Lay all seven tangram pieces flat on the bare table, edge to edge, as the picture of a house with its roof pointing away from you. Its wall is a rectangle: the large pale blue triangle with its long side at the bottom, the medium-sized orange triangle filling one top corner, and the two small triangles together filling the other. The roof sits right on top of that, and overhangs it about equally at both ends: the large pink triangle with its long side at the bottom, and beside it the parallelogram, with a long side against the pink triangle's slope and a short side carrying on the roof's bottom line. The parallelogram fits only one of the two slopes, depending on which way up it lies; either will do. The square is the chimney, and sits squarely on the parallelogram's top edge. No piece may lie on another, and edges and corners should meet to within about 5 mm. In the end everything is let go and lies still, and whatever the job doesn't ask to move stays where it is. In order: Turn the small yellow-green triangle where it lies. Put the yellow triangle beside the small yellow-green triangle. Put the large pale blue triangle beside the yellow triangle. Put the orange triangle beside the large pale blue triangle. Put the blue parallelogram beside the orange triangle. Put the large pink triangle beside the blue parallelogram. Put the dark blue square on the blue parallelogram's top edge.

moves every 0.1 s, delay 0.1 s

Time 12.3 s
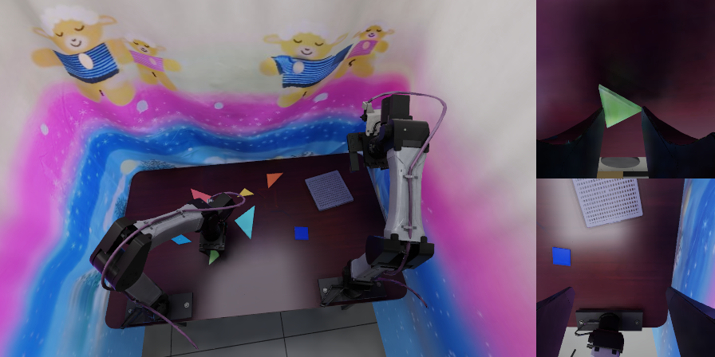C559 R573678363498590544600497509087 L450746321498600501600502498034

L511504497499491497500
L511504497499492497500
L511503497500492497500
L510502496500494498500
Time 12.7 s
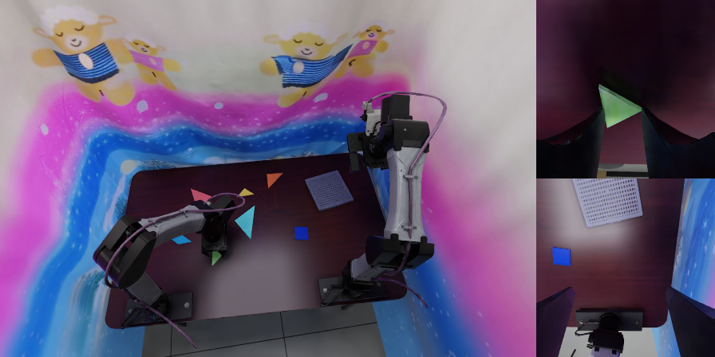C559 R573678363498590544600497509087 L452749321498600501600502507034

L510501496499496498500
L509501496500498498500
L509499497
L509498497
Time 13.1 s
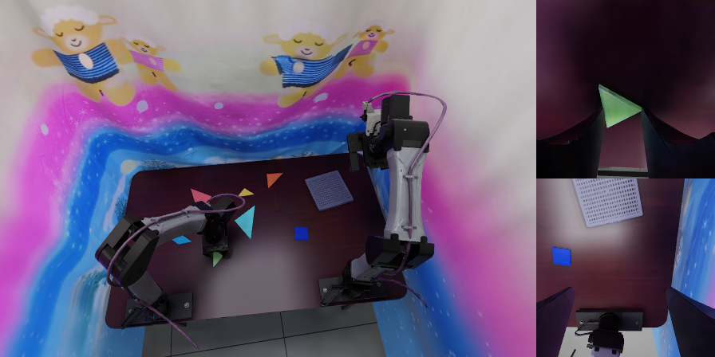C559 R573678363498590544600497509087 L452750320498600501599502511034

L509498497
L509498497
L509498497
L509498497
L509498497
L508498497
L509498497
L509498497
L509498497
L509498497
L509498497
L509498496
L509498495500500497500
L510498494
L510498494499501497500
L510498494
L510498494
L510498494
L510498494
L508498494
L506498495
